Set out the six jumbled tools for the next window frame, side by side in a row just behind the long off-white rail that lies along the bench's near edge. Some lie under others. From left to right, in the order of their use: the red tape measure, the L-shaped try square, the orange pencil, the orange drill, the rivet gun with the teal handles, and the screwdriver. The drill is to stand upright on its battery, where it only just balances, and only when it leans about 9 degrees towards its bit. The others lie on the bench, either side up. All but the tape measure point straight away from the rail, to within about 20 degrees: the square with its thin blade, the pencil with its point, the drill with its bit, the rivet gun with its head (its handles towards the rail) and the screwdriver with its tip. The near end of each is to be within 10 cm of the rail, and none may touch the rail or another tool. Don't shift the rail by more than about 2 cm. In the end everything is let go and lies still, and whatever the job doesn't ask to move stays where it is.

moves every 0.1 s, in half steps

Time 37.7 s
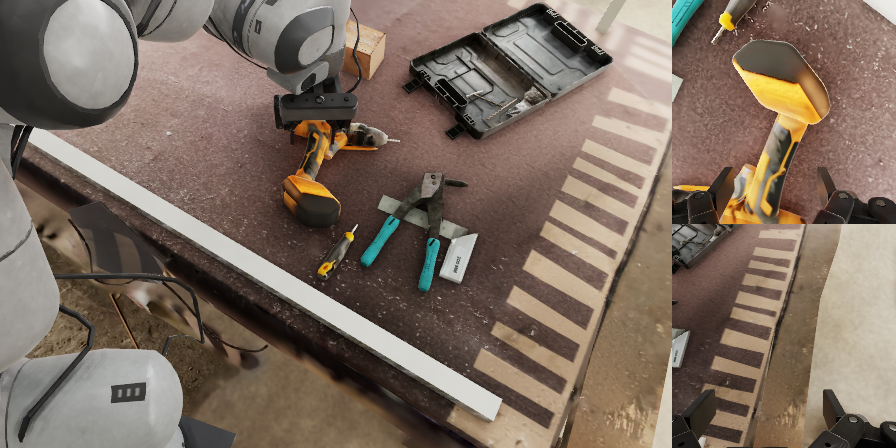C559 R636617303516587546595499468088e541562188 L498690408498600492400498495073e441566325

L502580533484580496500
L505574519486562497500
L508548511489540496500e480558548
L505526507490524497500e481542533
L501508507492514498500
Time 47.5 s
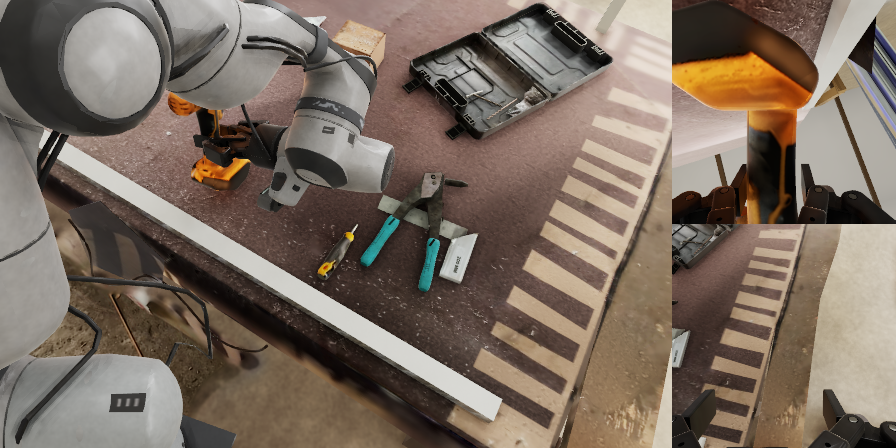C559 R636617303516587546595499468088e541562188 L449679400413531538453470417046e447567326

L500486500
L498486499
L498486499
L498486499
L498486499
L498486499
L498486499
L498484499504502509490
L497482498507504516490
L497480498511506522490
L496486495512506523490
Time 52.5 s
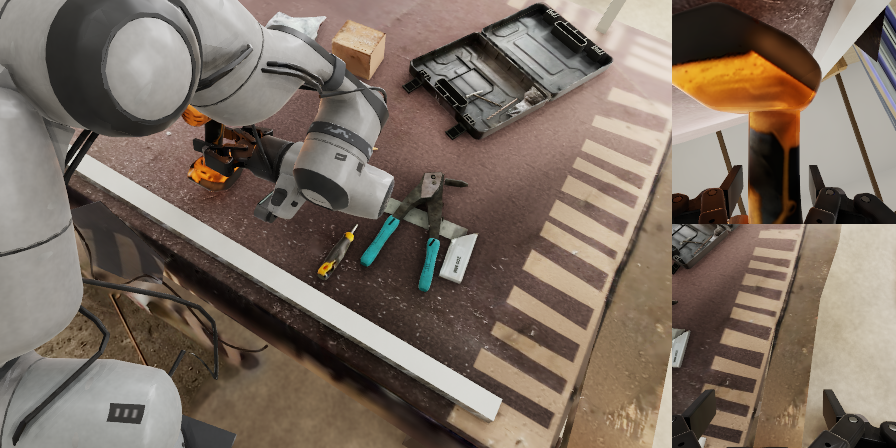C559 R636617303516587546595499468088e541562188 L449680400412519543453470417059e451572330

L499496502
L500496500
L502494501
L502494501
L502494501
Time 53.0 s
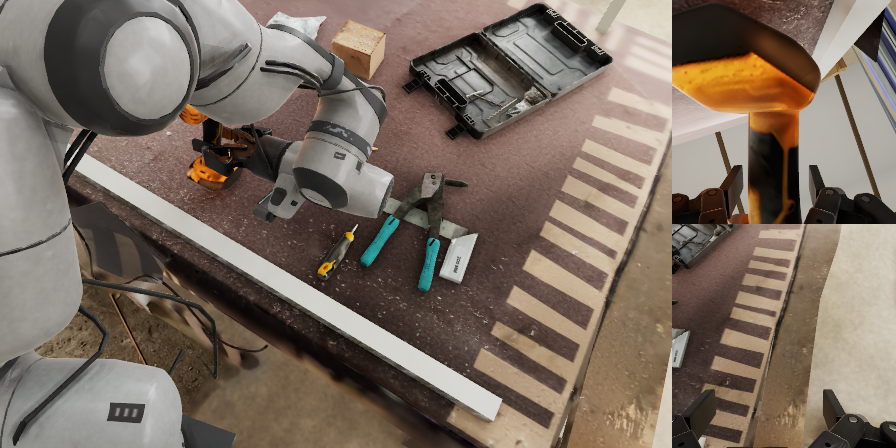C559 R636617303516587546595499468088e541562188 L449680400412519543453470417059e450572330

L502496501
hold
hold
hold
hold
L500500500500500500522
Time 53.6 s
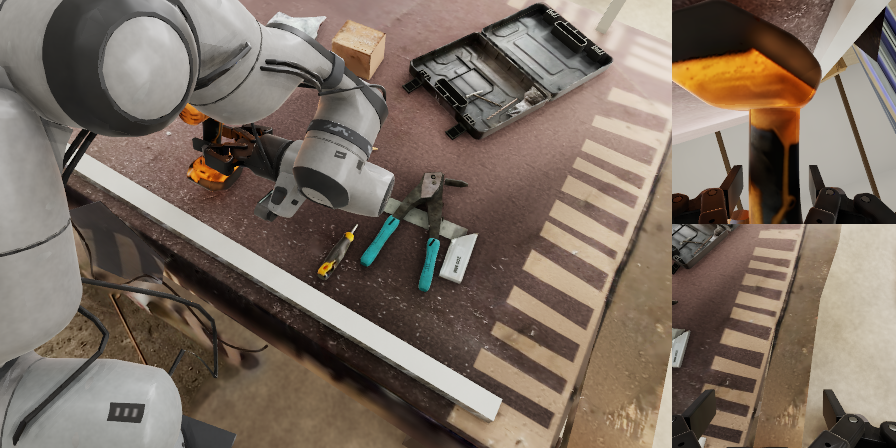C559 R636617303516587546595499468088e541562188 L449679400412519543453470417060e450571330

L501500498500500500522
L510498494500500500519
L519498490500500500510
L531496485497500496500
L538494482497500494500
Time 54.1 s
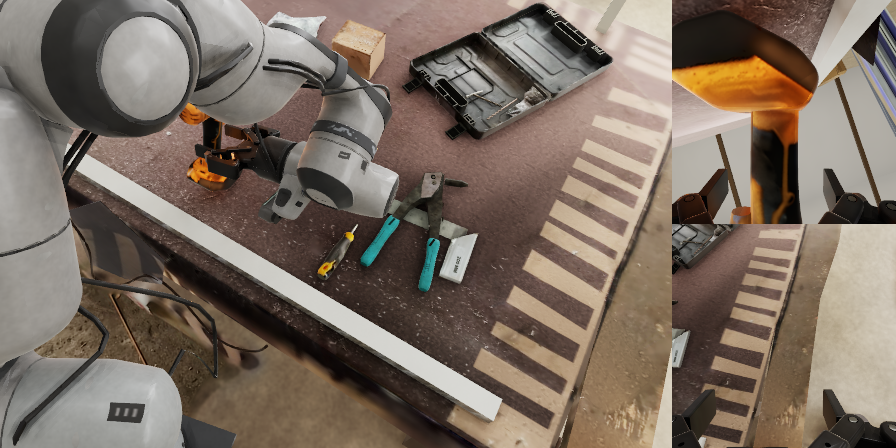C559 R636617303516587546595499468088e541562188 L452679399412521542453470417080e450571329

L561490472490500481500
L581488465485502466500
L600464457475502447500
L609438453466504433500
L591408457466506433500e479378319
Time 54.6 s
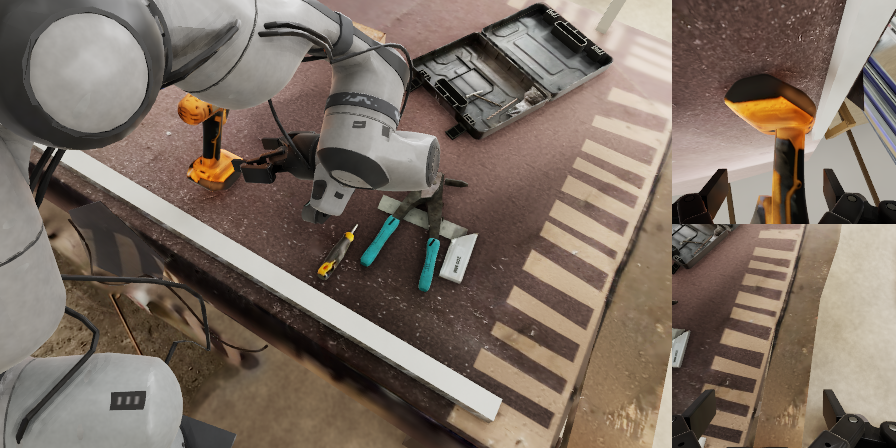C559 R636617303516587546595499468088e541562188 L471678390423554535446475419080e448562319

L569386463470508440500e503384289
L539396471479508459500
L518416476488508477500
L513466493492502489494
L516510511495498493494
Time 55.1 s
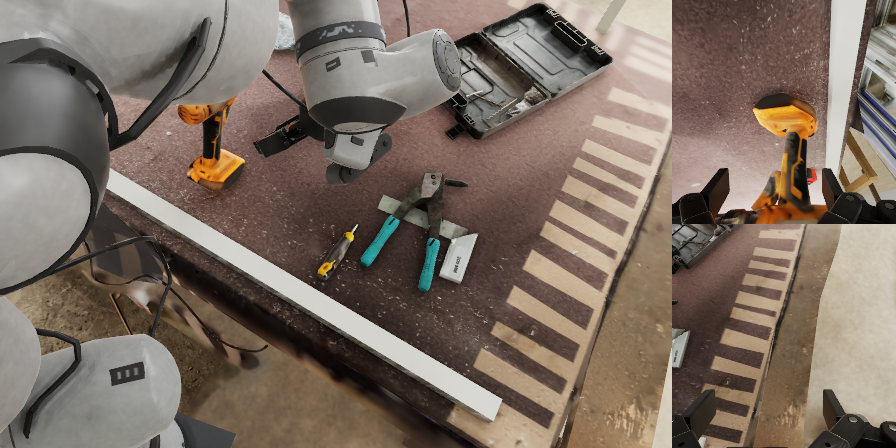C559 R636617303516587546595499468088e541562188 L482661387441576528440482422077e449549295

L538558539488484484485
L561588566483472472489
L582612591481456460478e463606706
L593632604479442452486e472632711
L596644606479434447474
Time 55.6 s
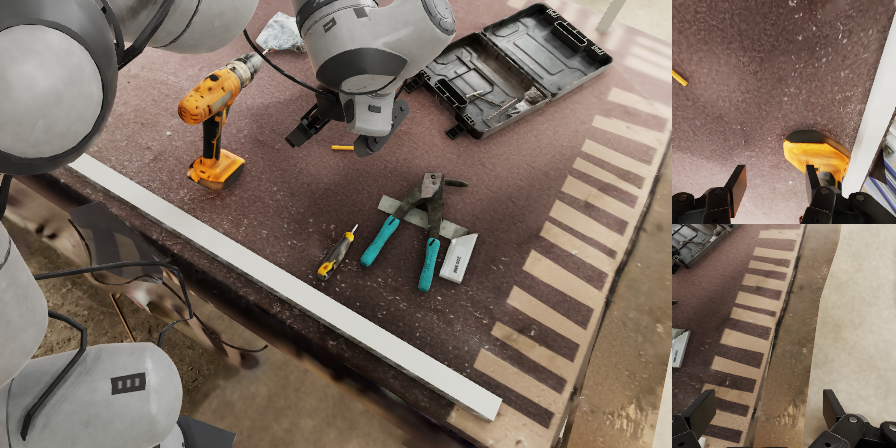C559 R636617303516587546595499468088e541562188 L493672399456589514453491412051e444559315

L605646604482430442483
L610644603489430441481
L612640603494432444487
L605628595499442453500
L598620587501450462500
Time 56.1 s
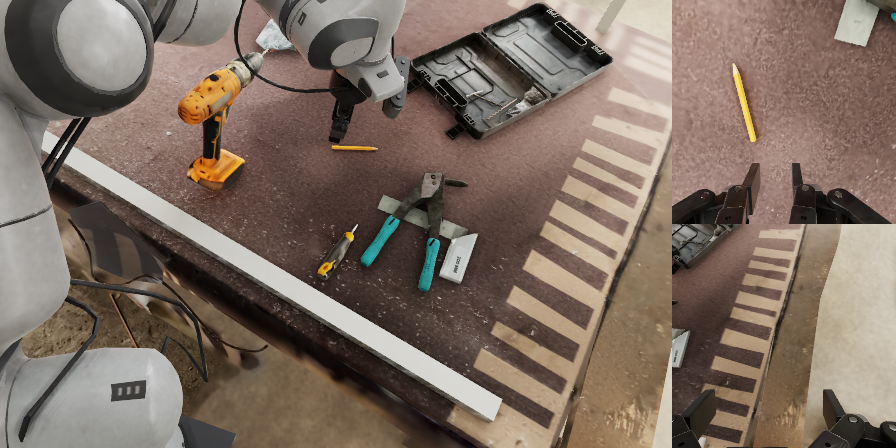C559 R636617303516587546595499468088e541562188 L511694418491600501489500401030e440580337

L580600565500464475500
L562582548499474486500
L539558529497484494500
L523540515498490499500
L510530506498494503500e527520508
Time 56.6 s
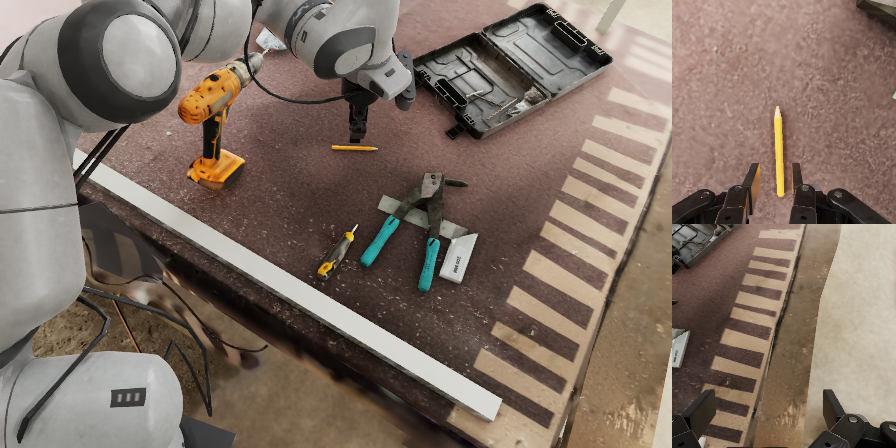C559 R636617303516587546595499468088e541562188 L520702426503600501502501400030e443591344

L503526499497496505500e525512505
L500526496497498505500
L498526495497498505500
L498522495
L499516497
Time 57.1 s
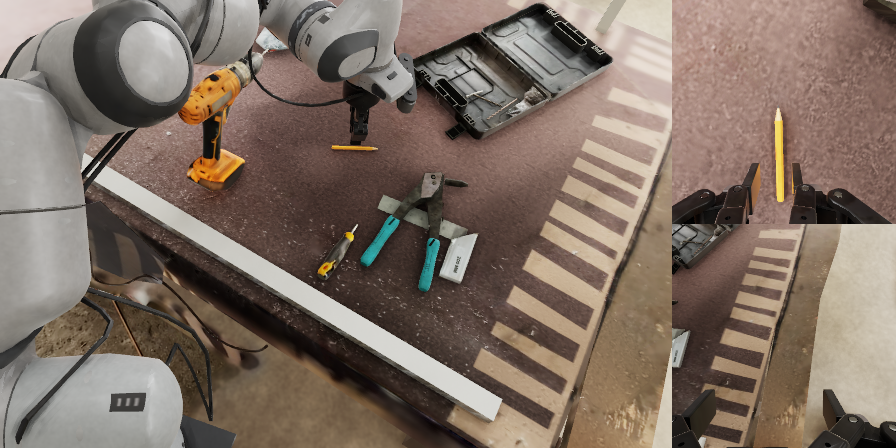C559 R636617303516587546595499468088e541562188 L521705426501600501503501400030e445592344

L499510497
L498506499
hold
hold
hold
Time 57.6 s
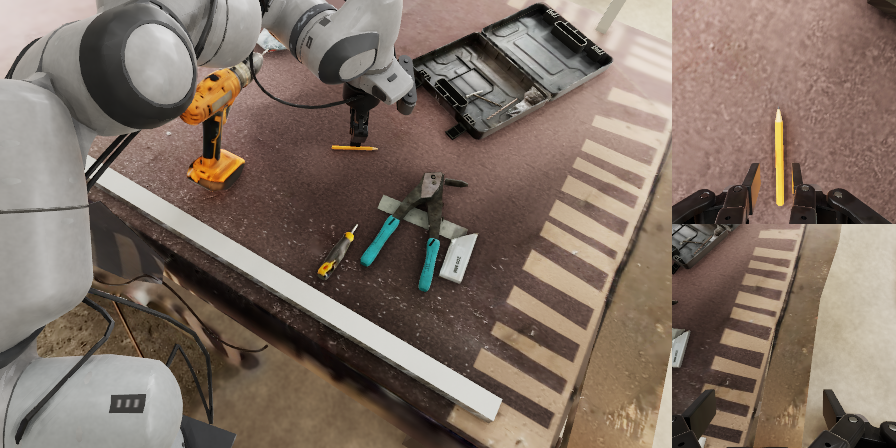C559 R636617303516587546595499468088e541562188 L521706426501600500504500400030e445593344

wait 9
L501518498
L501538498
L503544499
L501546503
L502534508
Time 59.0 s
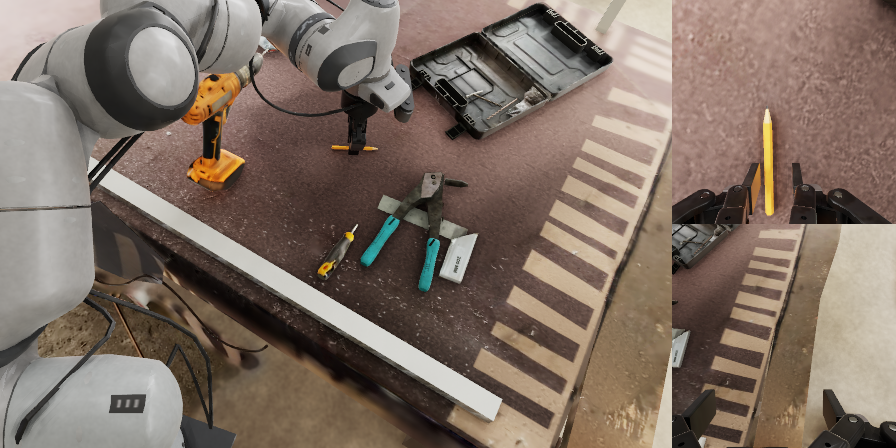C559 R636617303516587546595499468088e541562188 L520711424500600497504497400030e445595345

L504520514506500501500
L505510519509502500500
L505504519509502500500
L505504519509502500500
L504506518509502500500
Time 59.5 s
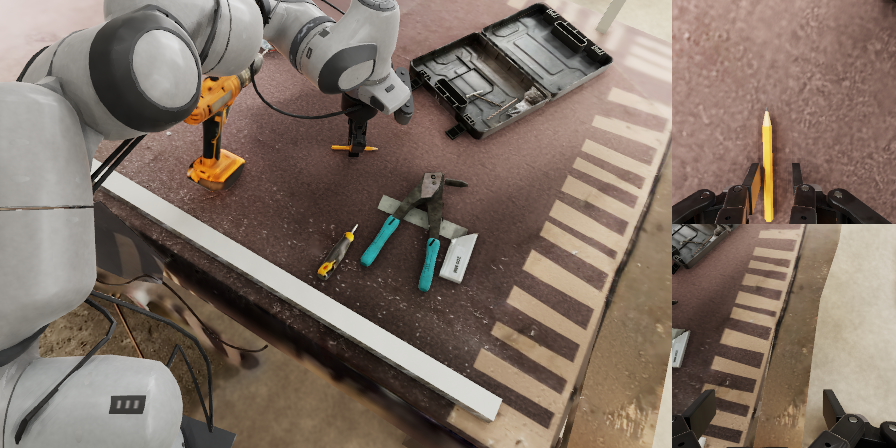C559 R636617303516587546595499468088e541562188 L520712425500600498504498400030e446596346

L503506515507502499500
L501506510
L500504504503500499470
L499504502500500500470
L500502500500500500473
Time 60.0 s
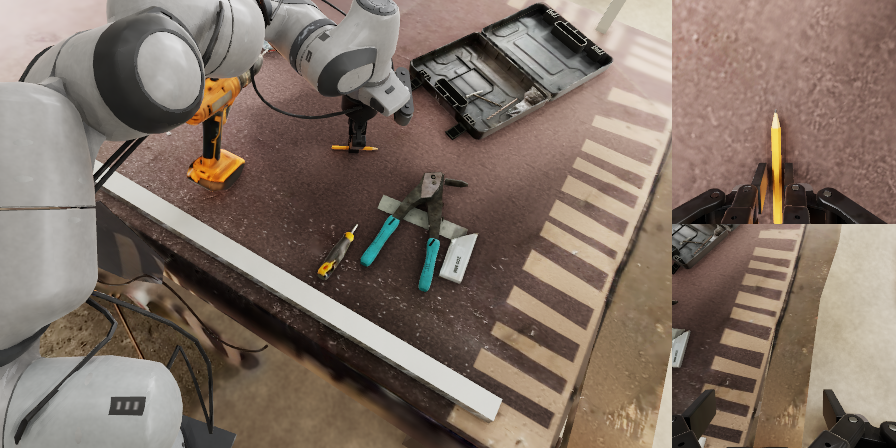C559 R636617303516587546595499468088e541562188 L521713426500600500504500400014e446596346

L501500498500500500482
L501490498500500500491
L501480498500500500494
L501458498500500500494
L499436497500500500494
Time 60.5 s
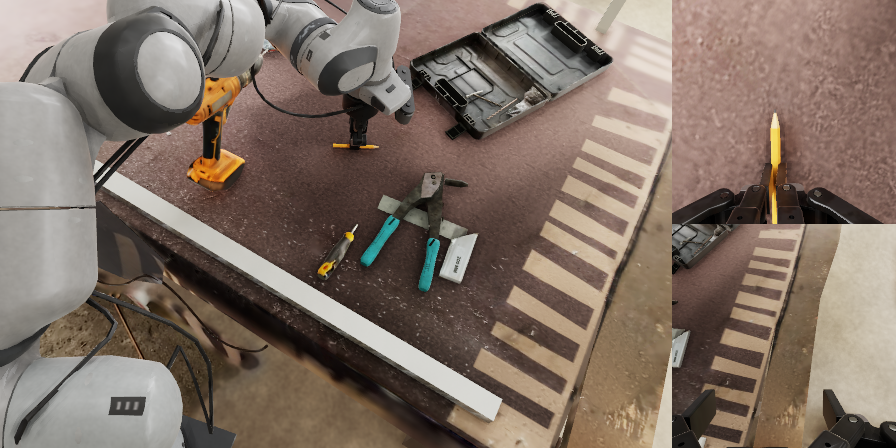C559 R636617303516587546595499468088e541562188 L521712427501600501503501400007e446595345

L497392494
L491354488
L485318482494498503494
L480300478494500503494e495396440
L480292475493500505494e501398436
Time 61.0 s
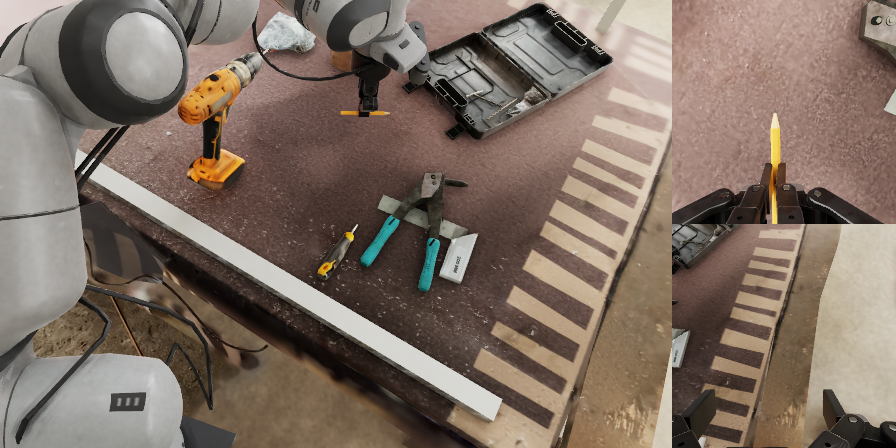C559 R636617303516587546595499468088e541562188 L523685430502600504507503400007e446585340

L479294472493502505494
L482296471491496504494
L483302472492490502494
L465314472491484500494
L447322473491478500494
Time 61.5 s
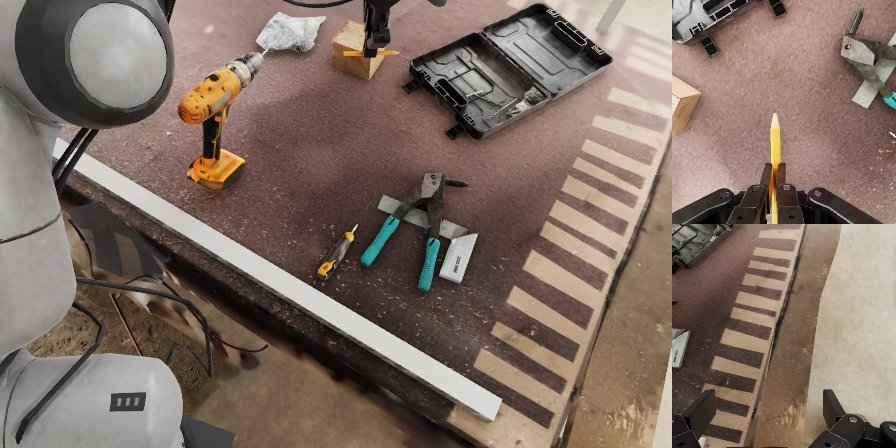C559 R636617303516587546595499468088e541562188 L520648429500600504514504401007e447572330

L398362469491472500494e477432435
L356398463491468500494e460424420
L319442459491464500494
L298474452490462501494
L295496445490462501494
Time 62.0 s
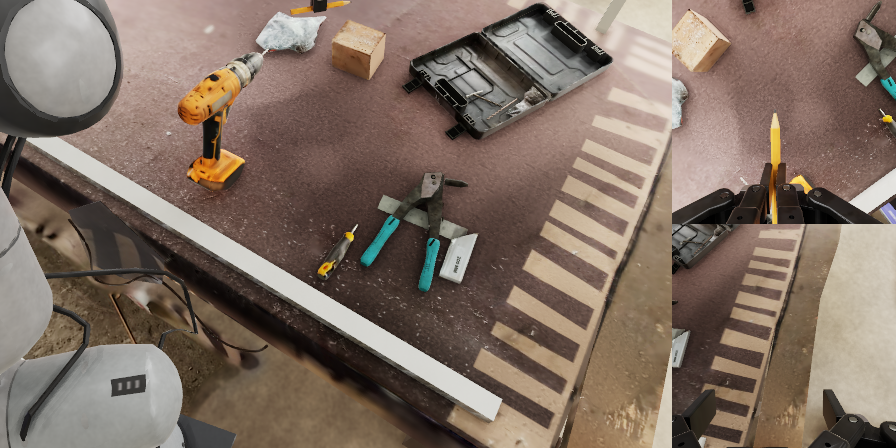C559 R636617303516587546595499468088e541562188 L494630429501600503537502407007e440561319

L299506445494462503494
L305510447496462503494
L310510447497462501494
L313508446497462501494
L313508446497462501494
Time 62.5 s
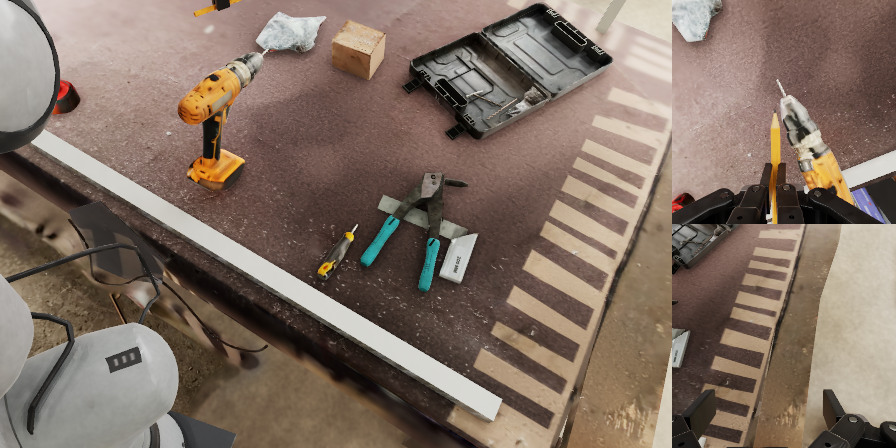C559 R636617303516587546595499468088e541562188 L455630426500600501562501422007e433554307

L316512448498464499494
L321516451499466497494
L331542454499470497494
L341564457497472496494
L391614462497474496494
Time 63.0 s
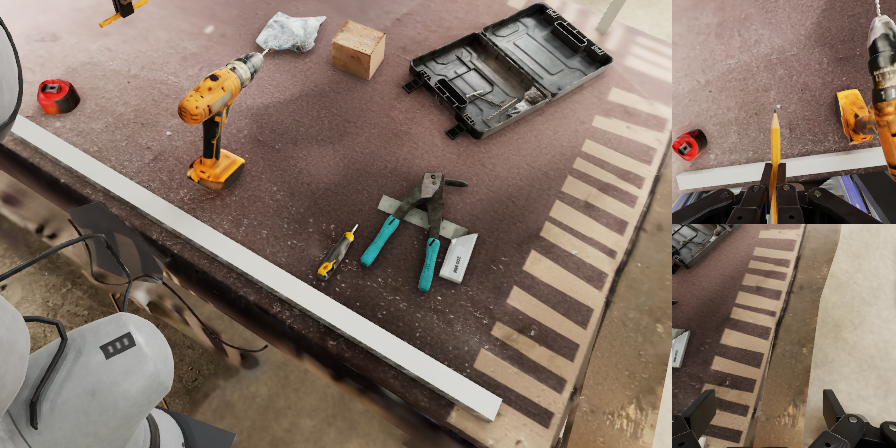C559 R636617303516587546595499468088e541562188 L419635421498600502580503440007e429552302

L435652468498476495494
L481684476498480495494e485514526
L504698480497482496494e483522543
L512702482497488498494
L514700483497494498494
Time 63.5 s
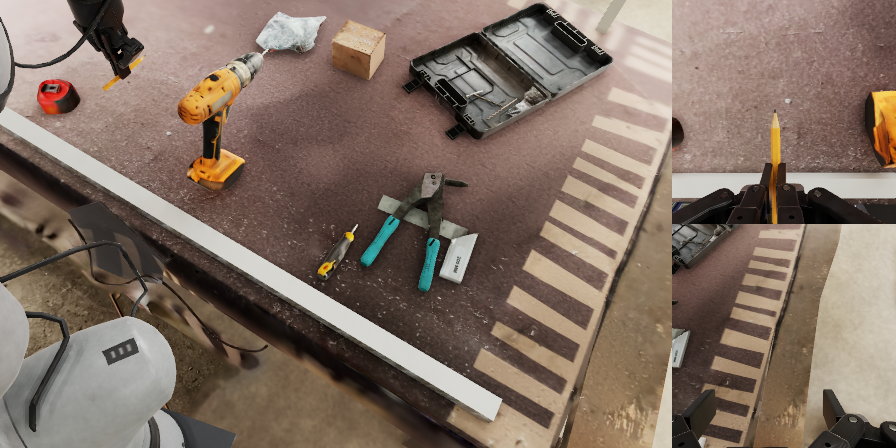C559 R636617303516587546595499468088e541562188 L413668420499600502586501450007e424556308

L509696484
L505696487
L504676489
L505658491
L507616492
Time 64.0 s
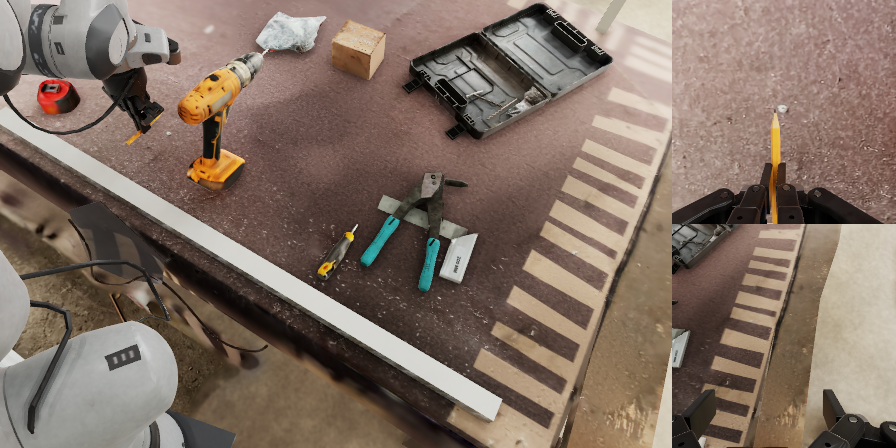C559 R636617303516587546595499468088e541562188 L414702418500600501587500450007e418566321

L506580494e497534537
L502550497e504522525
L501532498
L503516499
L504510497
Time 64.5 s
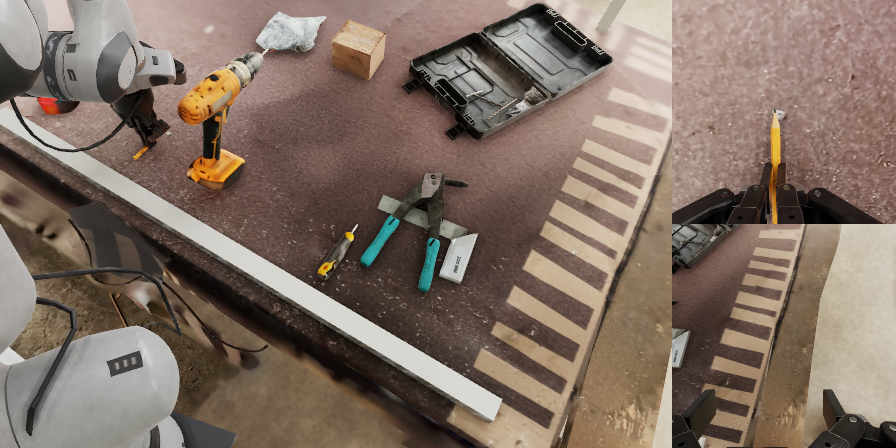C559 R636617303516587546595499468088e541562188 L414711418500600501587501450007e417570326

L502506497
L503504495
L503506495
L504506493
L504506493
L503504495
L503502495
L502500497
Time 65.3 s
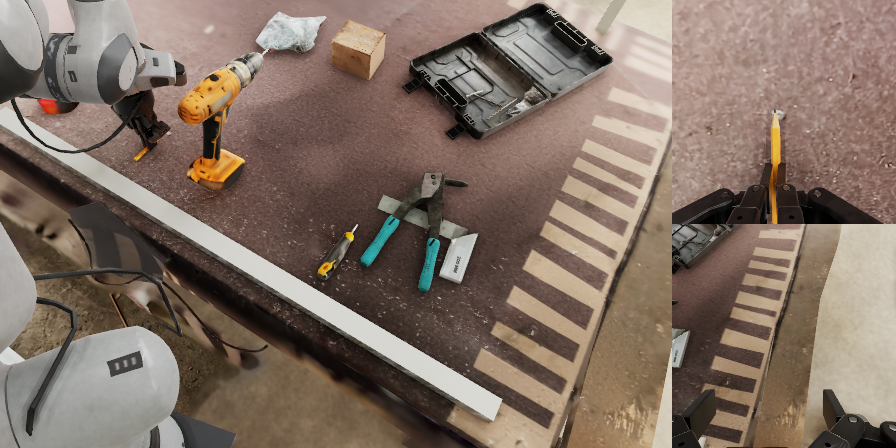C559 R636617303516587546595499468088e541562188 L414712418500600501587500450007e417571326

hold
hold
hold
hold
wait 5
L501500498500502500518
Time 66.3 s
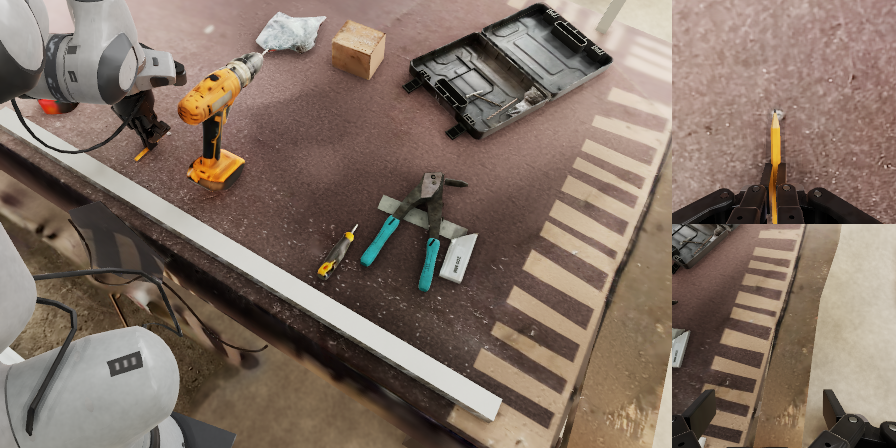C559 R636617303516587546595499468088e541562188 L414712418500600501587500451007e417571326

L501500498500502500518
L501502498500502500517
L501504498500502500508
L499494497
L498484499
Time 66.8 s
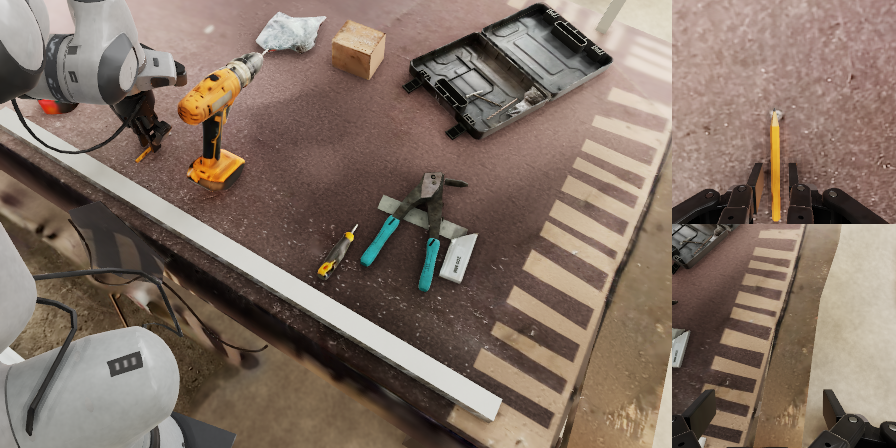C559 R636617303516587546595499468088e541562188 L414712418500600501587500451025e417570326

L498462499
L498440499
L500396496
L499360493
L499324490
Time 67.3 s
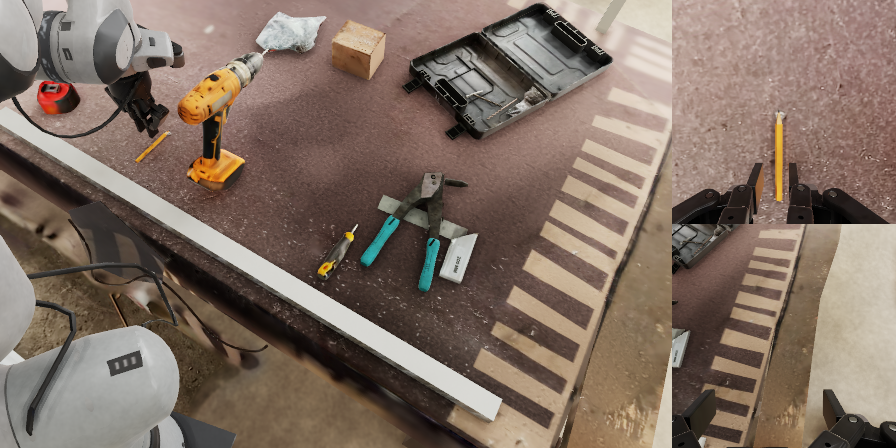C559 R636617303516587546595499468088e541562188 L415699420500600501587500452025e420565321

L494304485
L493296484
L493296484
L493302487
L492306489
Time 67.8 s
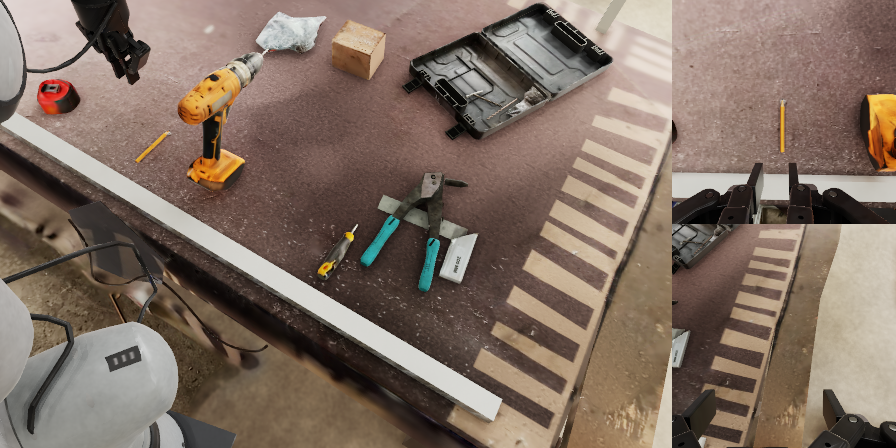C559 R636617303516587546595499468088e541562188 L415661419500600502587501451025e428553305

L511314488
L528322486498502499500
L578362475498500499504
L618396465497496501500
L652442454497490501506
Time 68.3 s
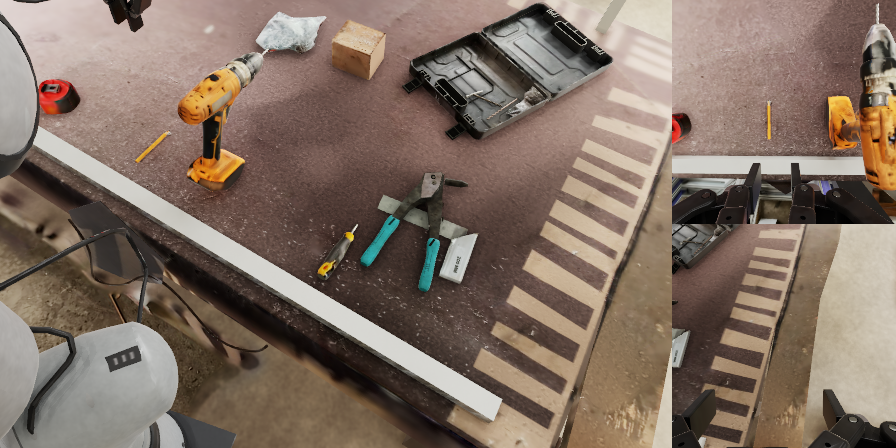C559 R636617303516587546595499468088e541562188 L428633416500600502587501451029e435549295

L668470449496486503500
L671492444496484503500
L667502442496482503500
L663512442498480503500
L659520444498478503500
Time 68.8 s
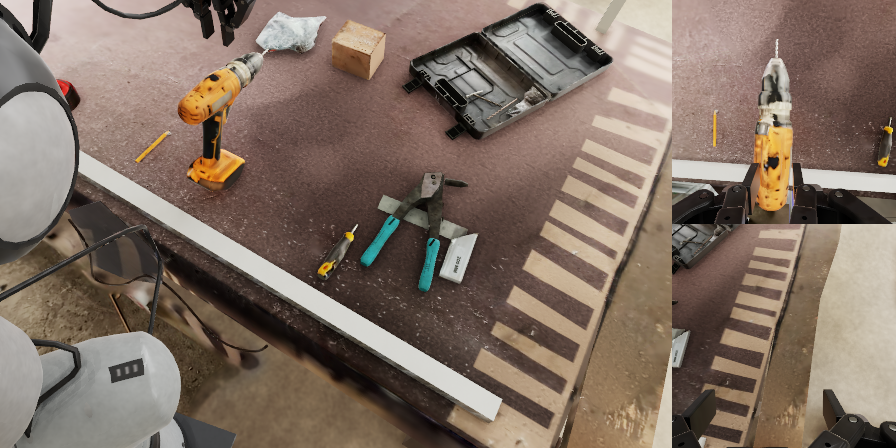C559 R636617303516587546595499468088e541562188 L464631406500600500591500458031e443547289

L655534447501476503507
L655546451501476503507
L652564461503476502507
L649576466503476502500
L644594475503478502500
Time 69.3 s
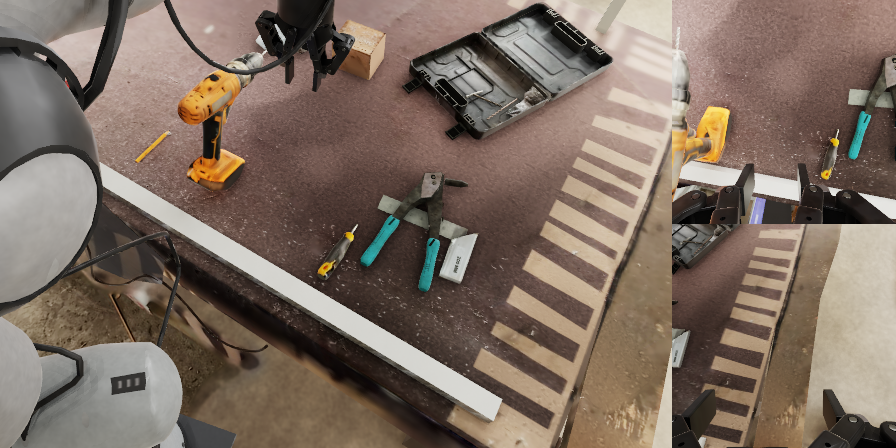C559 R636617303516587546595499468088e541562188 L496640394499600499595500470040e448547289

L640606482505478503500
L640614487503478502500
L644618489504480500500
L647618490503480499507e535546602
L652616491504480497507e548556602
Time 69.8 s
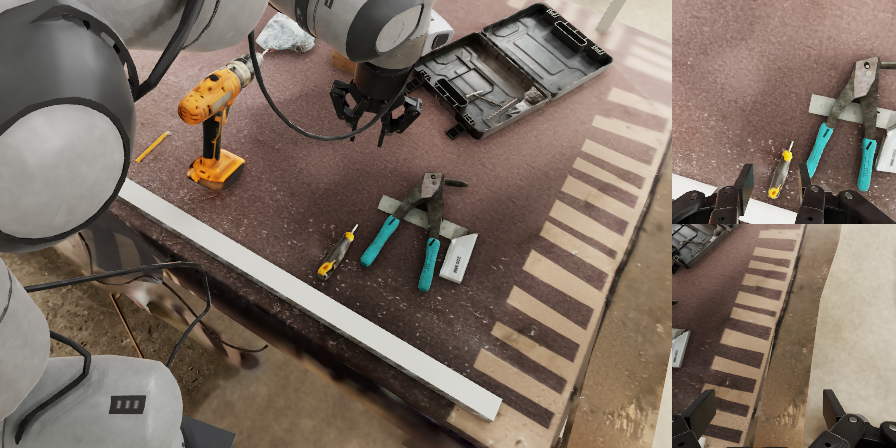C559 R636617303516587546595499468088e541562188 L523661386498600498598502482044e451552302

L653614493504482497507
L655614497504484500500
L651618500504486500500
L648626505505486498500
L629634510504488497500
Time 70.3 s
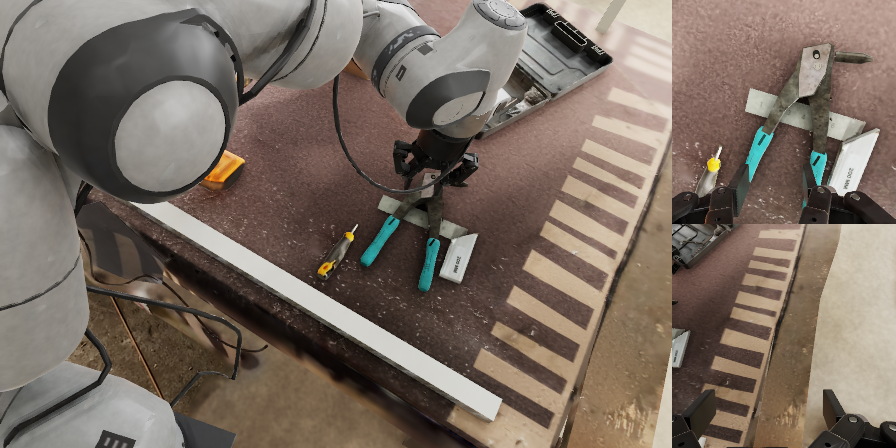C559 R636617303516587546595499468088e541562188 L549683378496600499599503490049e463563316

L610640516504492497500
L572620527504494497500
L545598534505496496500
L527558538506496497500
L517526539506496497500e516524513
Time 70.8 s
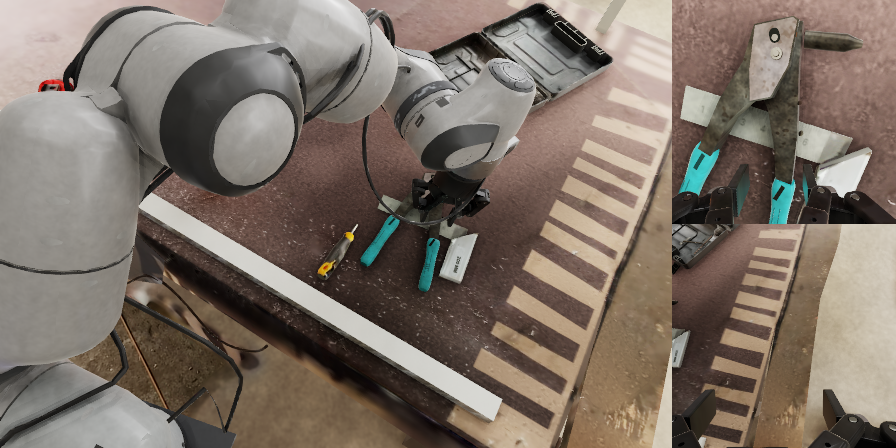C559 R636617303516587546595499468088e541562188 L559703376496600497600503491049e472576325

L515504536508498498500
L516494529508498498500
L515494522506498497500
L513496518505498496500
L507500516
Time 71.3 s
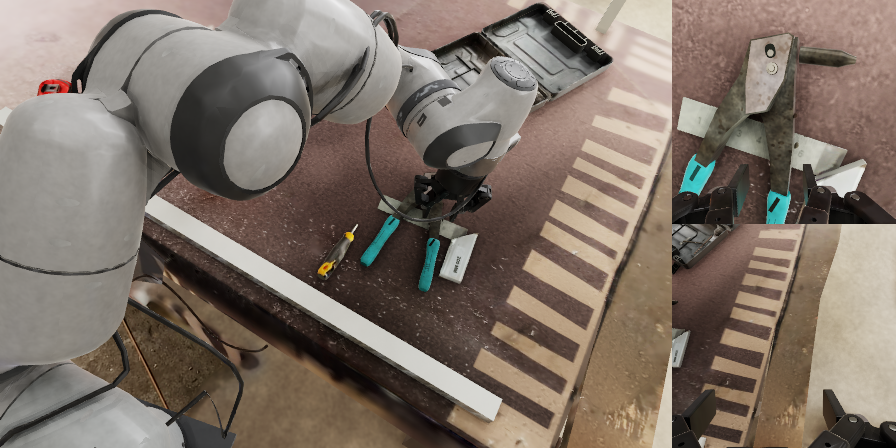C559 R636617303516587546595499468088e541562188 L561702379497600499600503492049e474577325

L503502511
L501504507
L501504503
L502504501
hold
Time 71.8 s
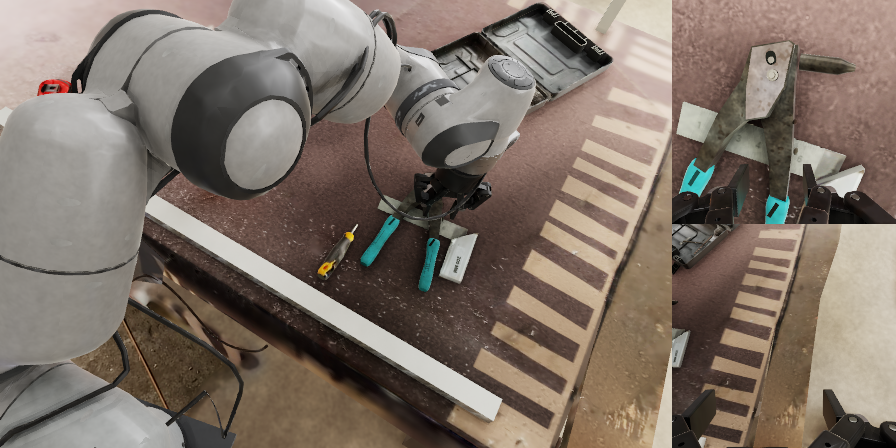C559 R636617303516587546595499468088e541562188 L561702380498600500600502493049e474577326

hold
hold
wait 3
L500516496
L499536493
L498546492
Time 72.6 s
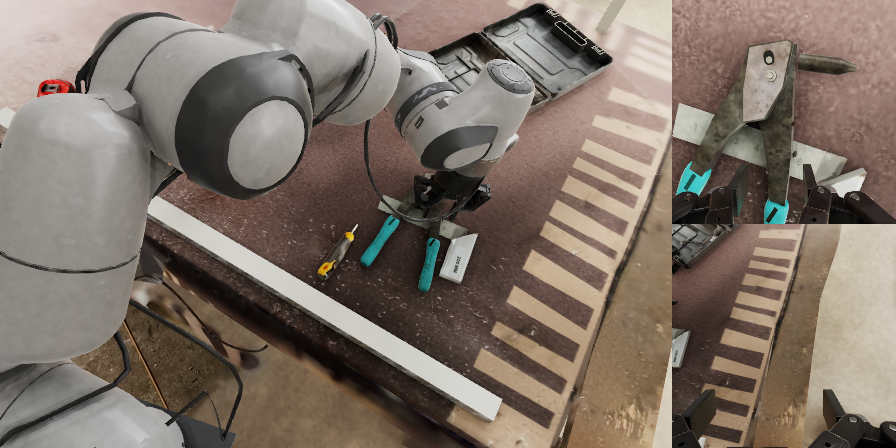C559 R636617303516587546595499468088e541562188 L561705380498600500600502493049e474578326

L497552494
L495544497
L495534502
L496518503
L497506505
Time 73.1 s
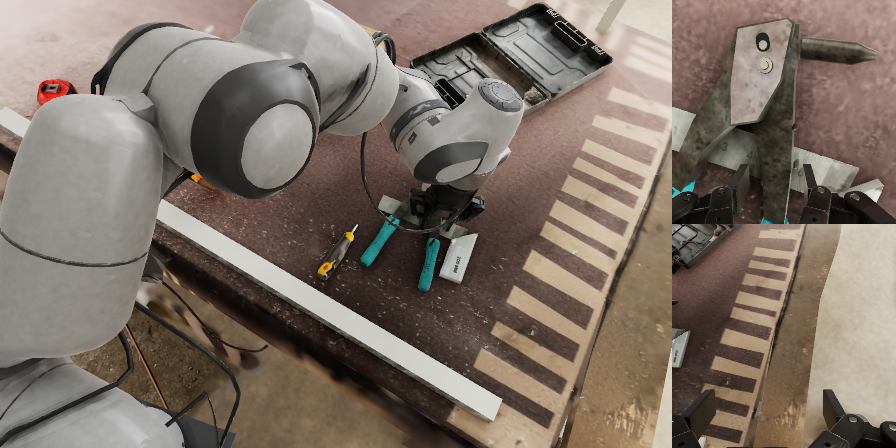C559 R636617303516587546595499468088e541562188 L561712379498600499600502493049e475582328

L497500505
L497498505
L498498503502500501460
L496500503502500501460
L496498503502500501460
